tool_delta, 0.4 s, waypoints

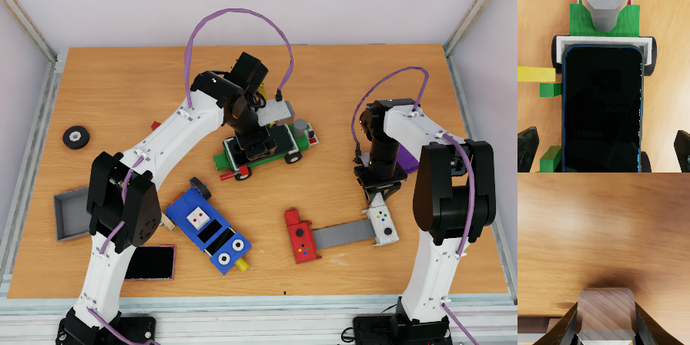R 288 845 300, 9 91 -41, 98 0 21, 32. L 13 762 424, 38 91 13, 34 -1 -94, 92. Camera 863, 1 92 40, 100 -1 0

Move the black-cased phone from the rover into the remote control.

R500500500500500500485 L486495525501499501501
